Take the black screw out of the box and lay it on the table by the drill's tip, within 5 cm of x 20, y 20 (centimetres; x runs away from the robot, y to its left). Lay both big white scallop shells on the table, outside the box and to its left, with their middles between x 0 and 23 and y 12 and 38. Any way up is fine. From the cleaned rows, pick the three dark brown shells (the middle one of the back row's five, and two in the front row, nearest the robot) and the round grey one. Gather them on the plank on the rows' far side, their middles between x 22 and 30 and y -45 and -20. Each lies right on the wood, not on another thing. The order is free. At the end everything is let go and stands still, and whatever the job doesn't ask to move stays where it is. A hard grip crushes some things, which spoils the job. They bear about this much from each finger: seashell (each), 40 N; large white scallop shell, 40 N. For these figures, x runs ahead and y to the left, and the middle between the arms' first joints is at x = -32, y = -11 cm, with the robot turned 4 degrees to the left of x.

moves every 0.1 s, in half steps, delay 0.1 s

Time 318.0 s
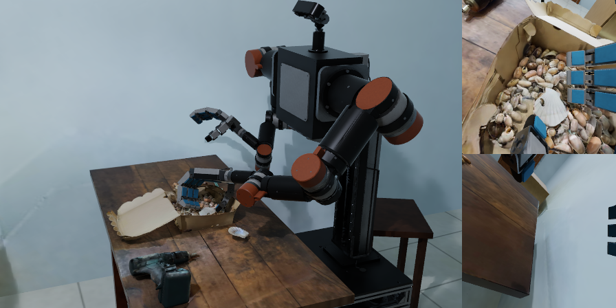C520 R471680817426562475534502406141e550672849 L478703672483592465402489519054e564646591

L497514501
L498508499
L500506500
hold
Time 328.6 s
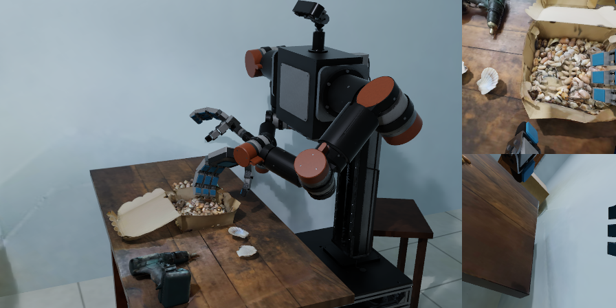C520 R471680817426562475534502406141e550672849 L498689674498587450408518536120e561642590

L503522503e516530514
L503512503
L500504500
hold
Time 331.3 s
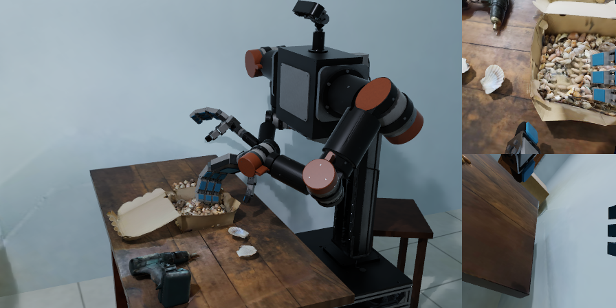C520 R471680817426562475534502406141e550672849 L500692669498587450409519536120e566646587

L489488473
L497496461
L507502456
L508510465
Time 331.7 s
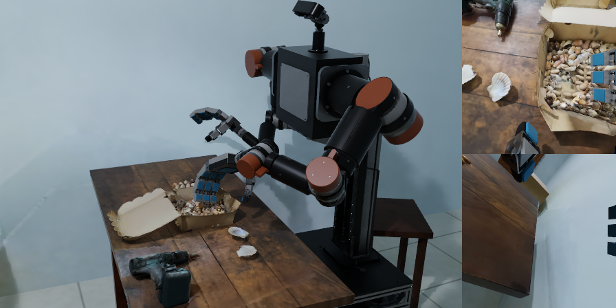C520 R471680817426562475534502406141e550672849 L499690663498587450409518536120e567644583

L507514475
L505518487
L503520497
L501514504
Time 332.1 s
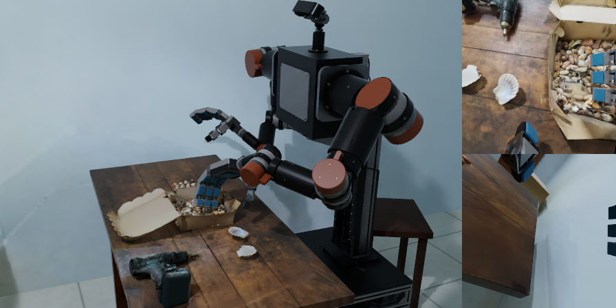C520 R471680817426562475534502406141e550672849 L500693658498587450408518536120e570645580

L497506508
L495502513
L494500517e494512521
L492500516e494512521
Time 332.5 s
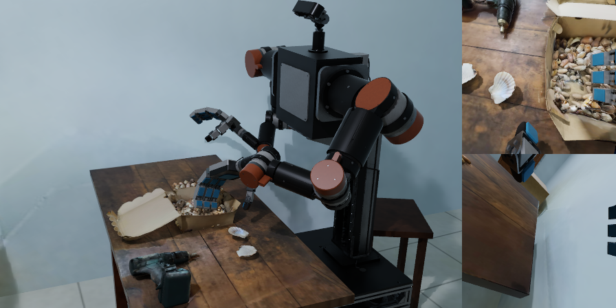C520 R471680817426562475534502406141e550672849 L500694660498587450408518536120e570646582

L491498518
L492498516
L492498516
L493498513
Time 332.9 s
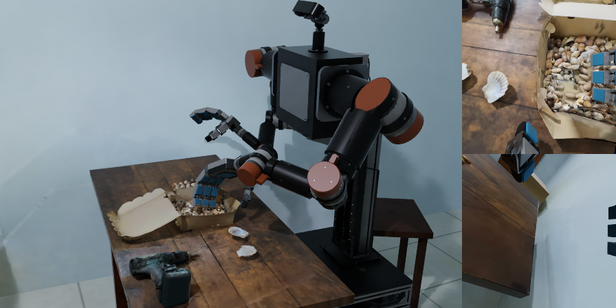C520 R471680817426562475534502406141e550672849 L498694664498587450409518536119e568647586

L495498509
L499496504
L501492498
L504484501
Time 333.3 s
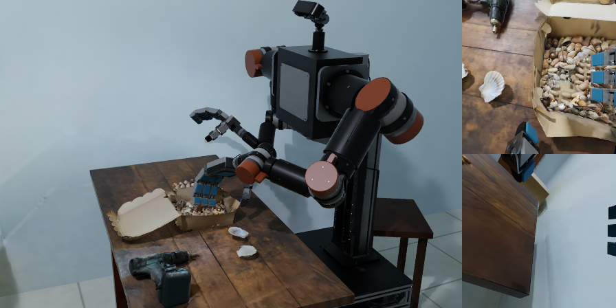C520 R471680817426562475534502406141e550672849 L498693665498587450409518536119e567647587

L506478506
L507484515
L511492523
L512500519
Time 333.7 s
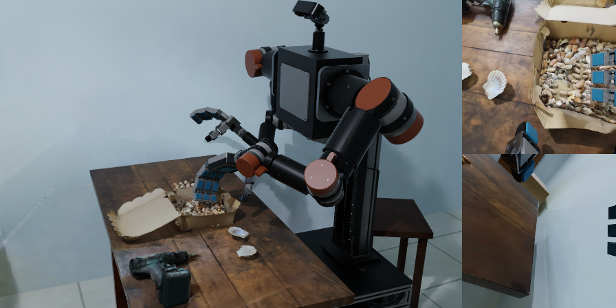C520 R471680817426562475534502406141e550672849 L499690667498587450408518536119e566647587

L511504510
L507502505
hold
hold
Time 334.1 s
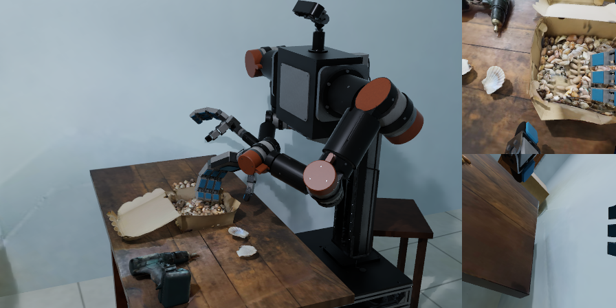C520 R471680817426562475534502406141e550672849 L501691669498587450408518536119e566647588

hold
L501500492497496501500
L501498485496492505500
L506502472497490508500
L510506459497488508500
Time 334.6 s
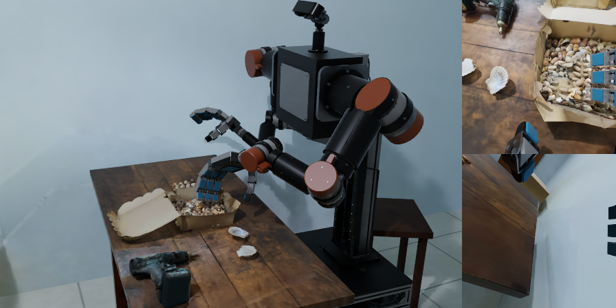C520 R471680817426562475534502406141e550672849 L501691667498586449407517532119e568648588

L510518467496490505500e539534497
L509526482497494503500e538540512
L506528494
L503526499
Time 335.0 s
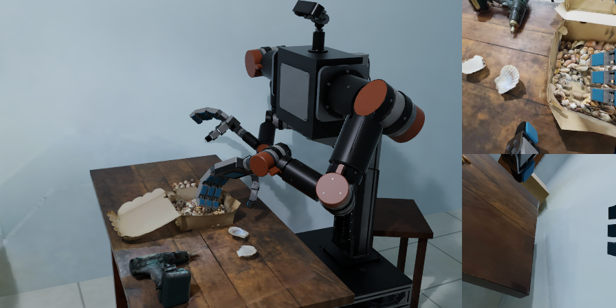C520 R471680817426562475534502406141e550672849 L503694661498585447404514526119e575654587

L500518506
L497510509
L496502511e503514520
L495500513e503514522
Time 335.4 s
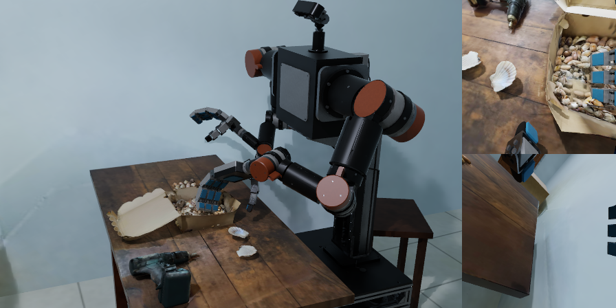C520 R471680817426562475534502406141e550672849 L502698663498585447404514526119e576655588

L493500514
L493498513
L493496513
L492498512
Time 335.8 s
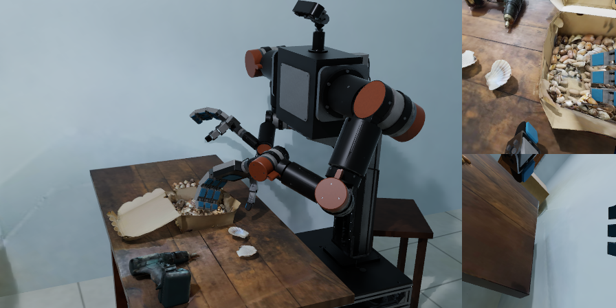C520 R471680817426562475534502406141e550672849 L501698666498585447404514526118e575657592

L492498510
L493498508
L497496503
L500496500
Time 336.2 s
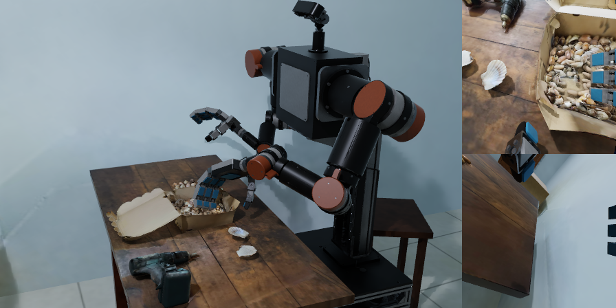C520 R471680817426562475534502406141e550672849 L500697667498585447404514526118e574657594

L501488496e503504503
L503480492e502504501
L503472503
L503468514
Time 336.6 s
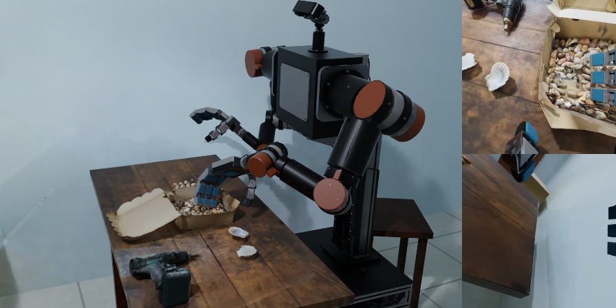C520 R471680817426562475534502406141e550672849 L501694667498585447404514526118e574657595

L506474532
L507484545
L509494541e505520551
L506498530e512522545
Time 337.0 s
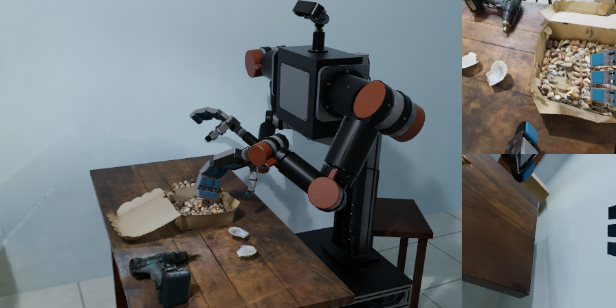C520 R471680817426562475534502406141e550672849 L502690674498585447404514526118e572658600

L505500517
L501498504
hold
hold
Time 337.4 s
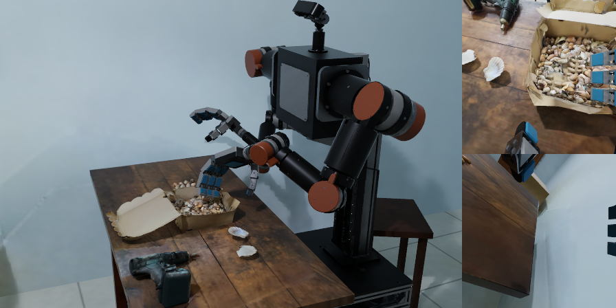C520 R471680817426562475534502406141e550672849 L503690677498585447404514526118e573660605

hold
L494510498
L489520494500502500500
L496524492
L503524492
L504518495
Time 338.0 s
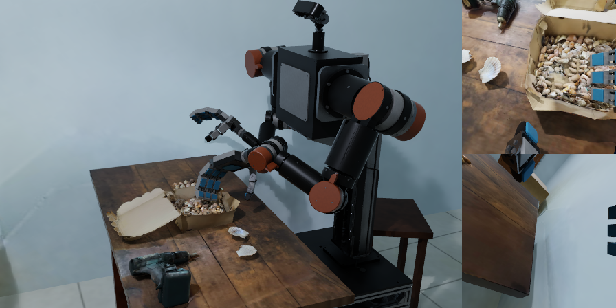C520 R471680817426562475534502406141e550672849 L502694675498585447405514526119e574661604

L504510495
L504504495
L506502494
L507500492
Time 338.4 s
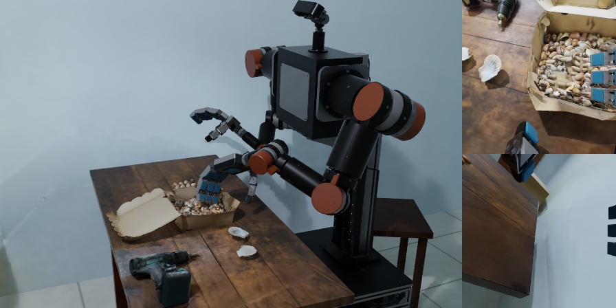C520 R471680817426562475534502406141e550672849 L502695674498585447405514526119e576661603

L505500491500496500500
L502500494500492500500
L503500497500492500500
hold
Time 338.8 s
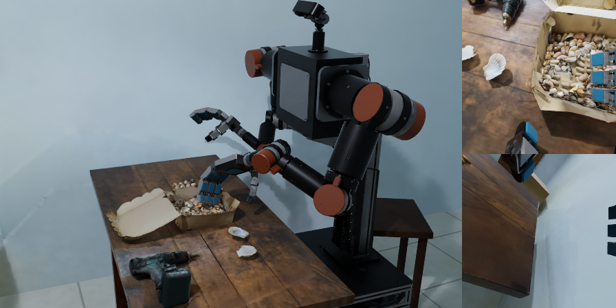C520 R471680817426562475534502406141e550672849 L503695673500585447403514522118e577662603

hold
hold
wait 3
L499498497
L499498496
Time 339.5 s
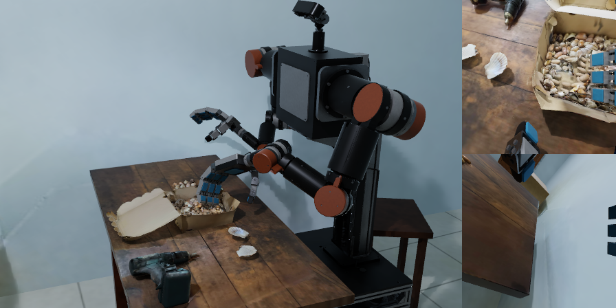C520 R471680817426562475534502406141e550672849 L503695673500585447403514522118e577663603

L499498496
L498498495
L497498497
Le506506506
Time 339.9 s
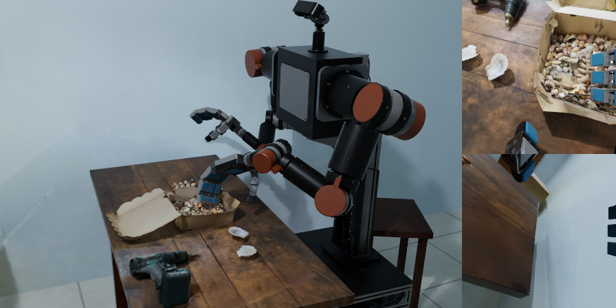C520 R471680817426562475534502406141e550672849 L503694672500585447403514522118e577662603

Le506506506
hold
hold
hold
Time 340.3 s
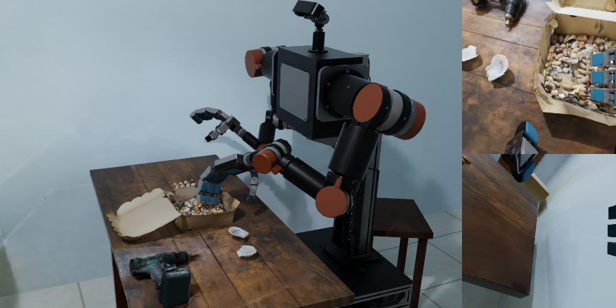C520 R471680817426562475534502406141e550672849 L503694672500585447403514522118e577662602

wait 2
L499506497500516500500
L498510495500532500500
L497506490500520500500
L497502490
L498500493
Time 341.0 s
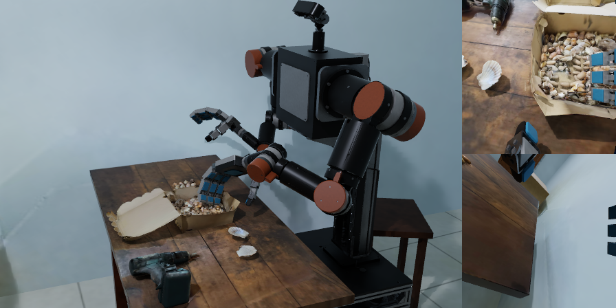C520 R471680817426562475534502406141e550672849 L503696671492585448408514536118e575659596

L500500494500498500500
L499498496500494500500
L499498497500492500500
L499498497500490500500
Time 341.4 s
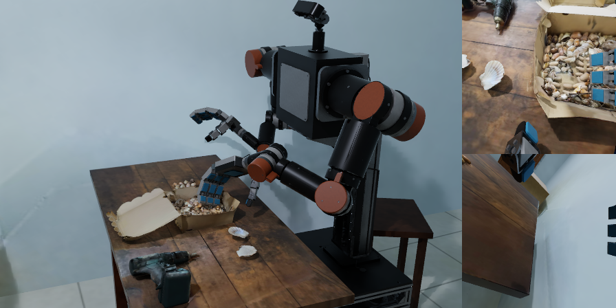C520 R471680817426562475534502406141e550672849 L503695670494585447406514532118e576659596

L501498496500490500500e498498499
L501498498500492500500e498498499
L499498497497492501500
hold
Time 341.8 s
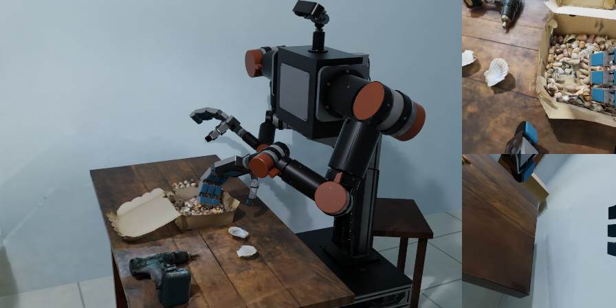C520 R471680817426562475534502406141e550672849 L503695669498585447405514526118e576660597

hold
hold
hold
hold
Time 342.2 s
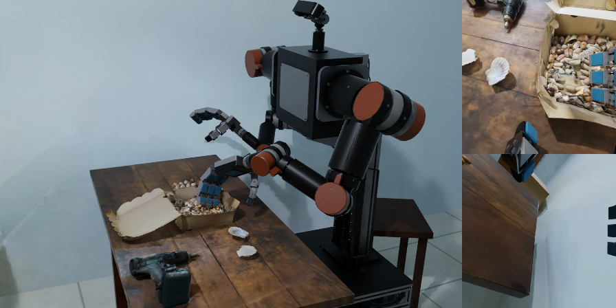C520 R471680817426562475534502406141e550672849 L503695669498585447404514525118e576660597

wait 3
L494504494500522500500
L488508487500544500500
L482508479501542498500
L480504478501536498500
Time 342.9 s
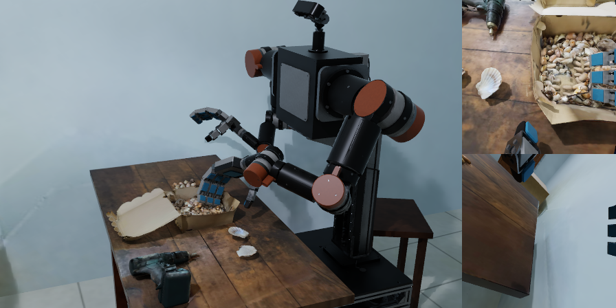C520 R471680817426562475534502406141e550672849 L500696667485585449414513548118e572654591

L488502485501520498500
L496500492
L500500494500494500500
L505500493500486500500
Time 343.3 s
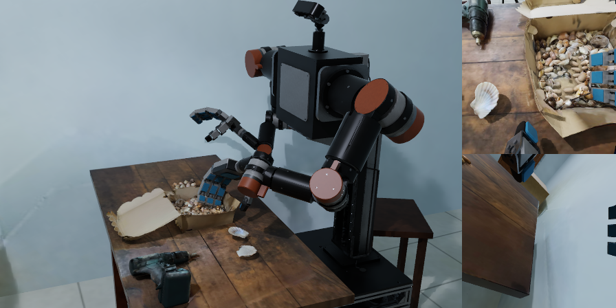C520 R471680817426562475534502406141e550672849 L499696665481585450417514555118e571651588

L510500497500478500500
L511500500499474502500
L506500500499488502500
Le506508506
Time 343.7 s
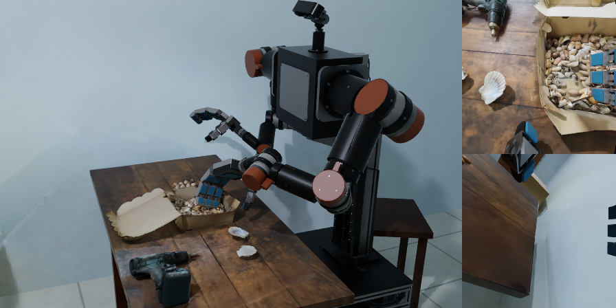C520 R471680817426562475534502406141e550672849 L500696664489585448410513541118e573652587

Le504508506
hold
hold
hold
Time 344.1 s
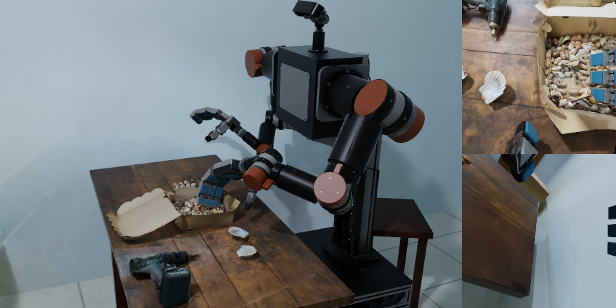C520 R471680817426562475534502406141e550672849 L500696664489585448410514541118e573654588

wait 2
L502500505501494498500
L507498511501490496500
L506496513501490496500
L504498512502488494500
L507498515505484493500
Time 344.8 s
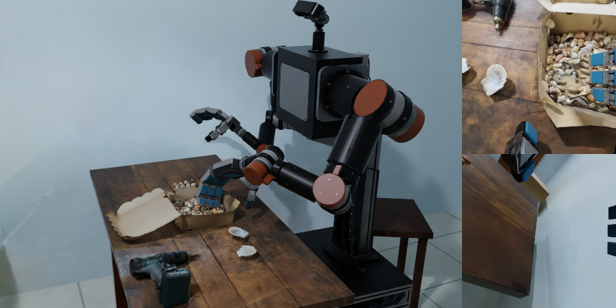C520 R471680817426562475534502406141e550672849 L502696666496586449408516535118e573655590

L509498516507482492500
L511498517508482490500
L511500517506480489500
L510500514508480490500
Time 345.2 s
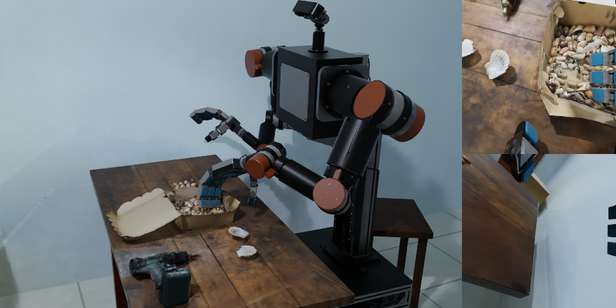C520 R471680817426562475534502406141e550672849 L504696670509588453405522522118e575658596

L509500512510480491500e531540556
L509500512508480490500e537544569
L511502517510480489500
L507502509508486494500
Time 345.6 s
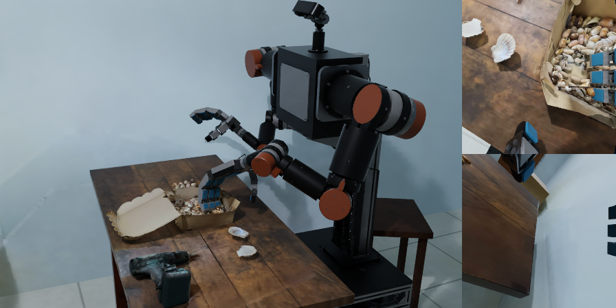C520 R471680817426562475534502406141e550672849 L506696673524590463405529508118e580665608

L504504501505492498500e528520542
L504504501503492497500e528522553
L507504505505492493500
hold
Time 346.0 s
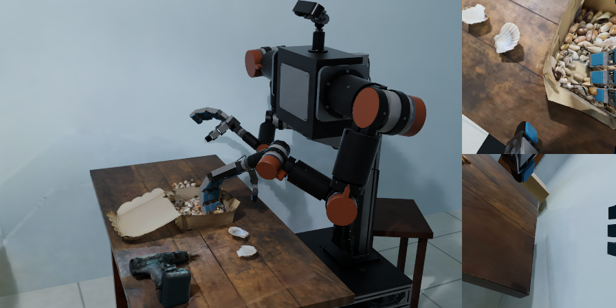C520 R471680817426562475534502406141e550672849 L507697673528590466405531503118e584668614

Le508506513
Le510506514
hold
hold
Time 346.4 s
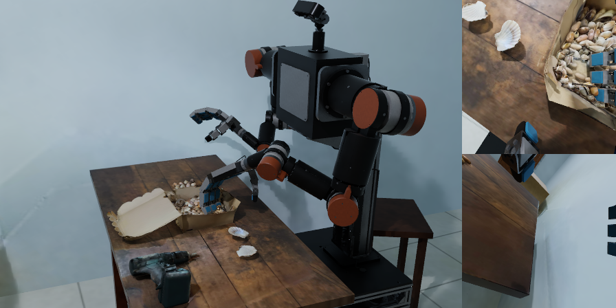C520 R471680817426562475534502406141e550672849 L507697673529590467405532503118e585669616

hold
hold
hold
hold
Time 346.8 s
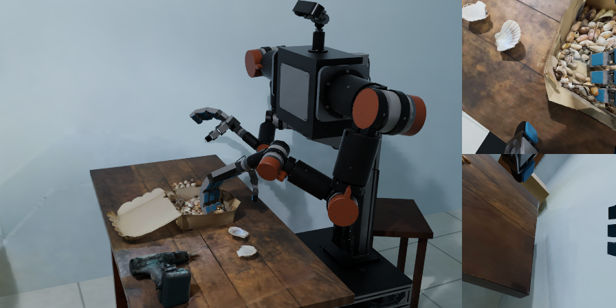C520 R471680817426562475534502406141e550672849 L507697673529590467405532503118e585669616

hold
L501498498
L504498495
L503498492e515508516
L501500490e517508519
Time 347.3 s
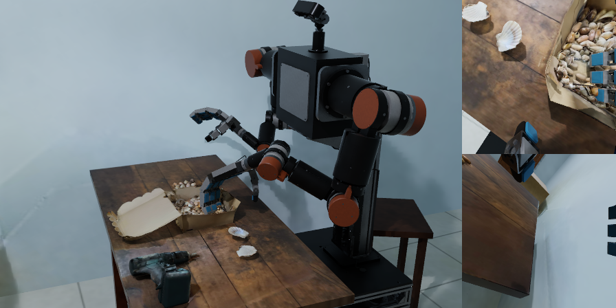C520 R471680817426562475534502406141e550672849 L508697672529590467405532503118e585669616

L503500491
L502500488
L501500490
L499500491e508504507
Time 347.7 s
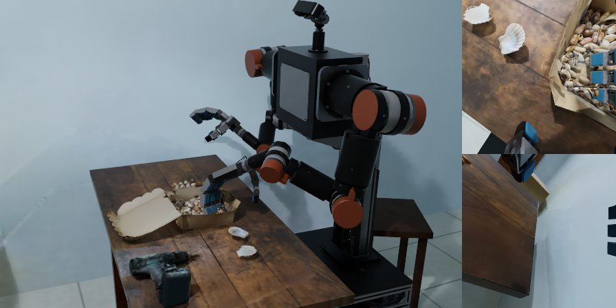C520 R471680817426562475534502406141e550672849 L508697670529590467405532503118e587670618

L499500496e507504509
hold
hold
hold
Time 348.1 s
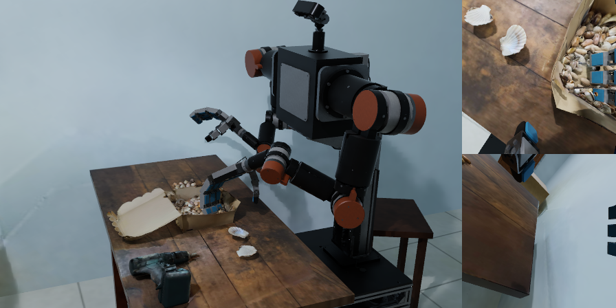C520 R471680817426562475534502406141e550672849 L508697670529590467405532503118e587670619

L499496504
L496492505
L494482504502500501500
L492474504504502499500
L494474492505504498500
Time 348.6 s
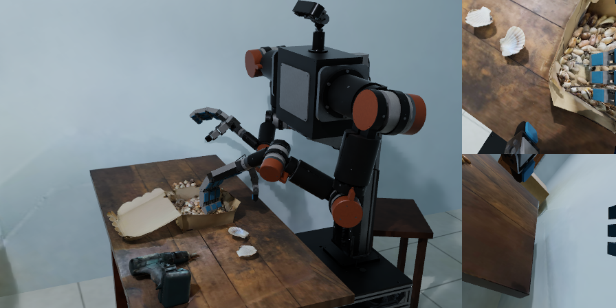C520 R471680817426562475534502406141e550672849 L507694671530590468405532504118e586670619

L496474482504506495500
L506484466503506497500
L516492455503506497500
L521502454501506496500
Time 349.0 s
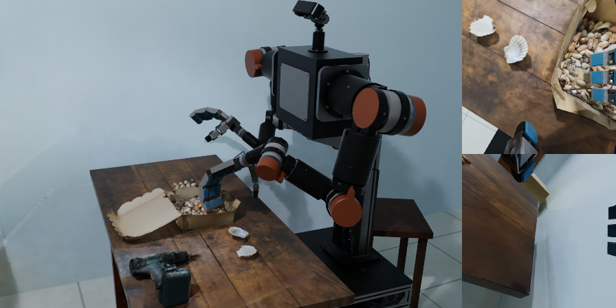C520 R471680817426562475534502406141e550672849 L509690664531590470407535510118e583668613

L517504457501506498500
L513508475
L505510491
L503508499
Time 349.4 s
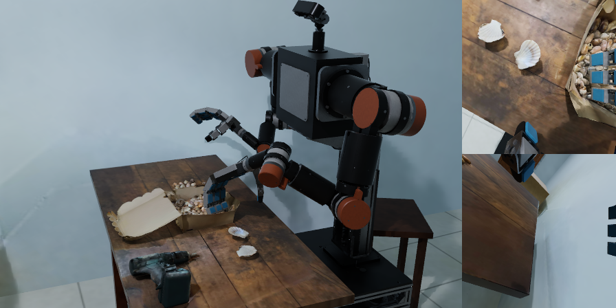C520 R471680817426562475534502406141e550672849 L512691659531590469408536513118e585669607

L500508500
L501506498e503498486
L501504498e501498485
L501504498
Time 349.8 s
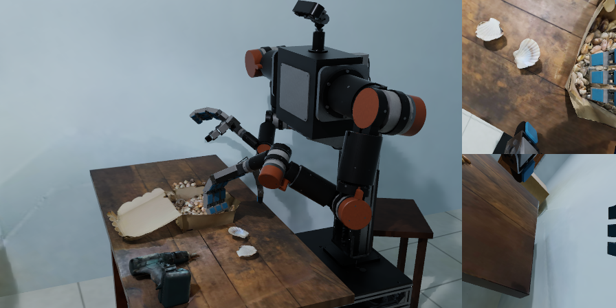C520 R471680817426562475534502406141e550672849 L511691659531590470407536513118e585669606

L501504498
L503504499
L503502499
hold
L501502498
L501504498
L501504498
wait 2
L503502499
L500502500
L497502501
L494500504
L492500504
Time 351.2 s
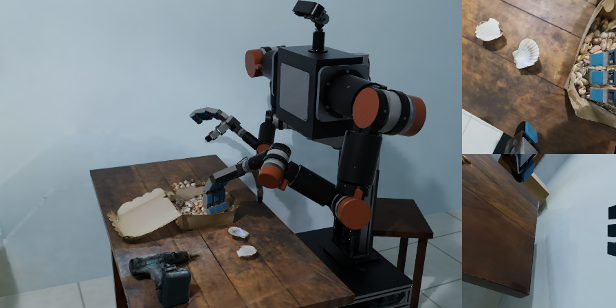C520 R471680817426562475534502406141e550672849 L511691660531590470408536512117e585668606

L492502504
L494502504
Le498496489
Le498496487
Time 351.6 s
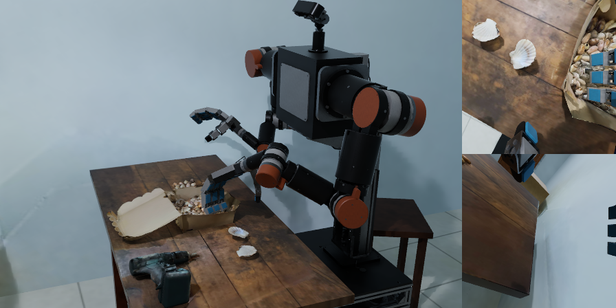C520 R471680817426562475534502406141e550672849 L510691661531590470408536512115e584668607

hold
hold
hold
L497500503
L494500506
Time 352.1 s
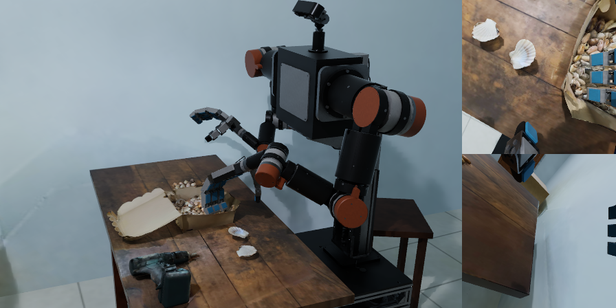C520 R471680817426562475534502406141e550672849 L509691661531590470408536512115e583667606

L491500507
L491502507
L494502504
hold
